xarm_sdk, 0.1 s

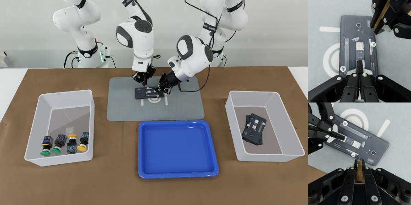R 334 -48 53, -1 0 -100, 51 -86 0, 11. L 361 22 25, -6 -61 -79, -99 -4 11, 0. Camera 1037 -33 853, -58 3 -81, 3 100 2
right.set_servo_cartesian([334.2, -47.9, 53.4, -179.9, 0.6, 30.5])
right.set_gripper_position(109)
left.set_servo_cartesian([361.3, 22.0, 25.4, 172.3, -37.5, -83.2])
left.set_gripper_position(0)

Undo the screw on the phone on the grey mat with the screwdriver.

right.set_servo_cartesian([333.5, -52.5, 50.2, -179.3, 0.5, 57.3])
right.set_gripper_position(0)
left.set_servo_cartesian([360.4, 23.0, 21.5, 172.1, -37.1, -83.3])
